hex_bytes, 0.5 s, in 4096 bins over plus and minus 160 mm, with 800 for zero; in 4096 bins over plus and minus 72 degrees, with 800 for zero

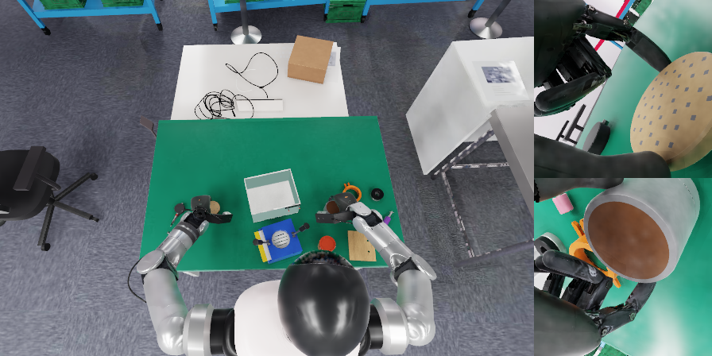R 281 1218 398, -9 100 -3, -19 1 98, 71, tips 36 116 131, 48 169 149, 30 99 79, 7 105 80, -18 110 73. L -286 1257 416, -25 97 -7, 23 -1 -97, 64, tips 86 -114 114, 95 -163 139, 48 -91 76, 27 -99 79, 11 -103 74. Camera 1287, -2 91 42, 100 2 0

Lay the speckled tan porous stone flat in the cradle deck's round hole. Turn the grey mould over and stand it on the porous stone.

8037FC7688037FD802BD38008008008008008008008008008008008008008008009C1C103FE8268499C0CCF800800800800800800800800800800800800800800800
